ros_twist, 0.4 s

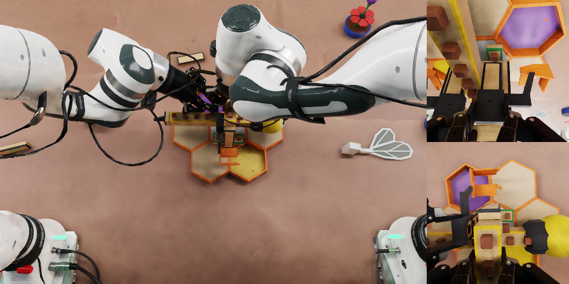R 337 -17 194, 1 1 -100, -5 -100 -1, 32. L 369 36 166, -4 -71 -71, 100 -5 -1, 38. Camera -89 19 1042, 36 1 -93, 0 -100 -2

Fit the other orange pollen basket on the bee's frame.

right_twist: {linear: {x: 0.000, y: 0.000, z: 0.000}, angular: {x: 0.00, y: 0.00, z: 0.00}}
right_gripper: {position: 0.000}
left_twist: {linear: {x: 0.000, y: -0.010, z: 0.001}, angular: {x: 0.00, y: 0.00, z: 0.01}}
left_gripper: {position: 0.000}
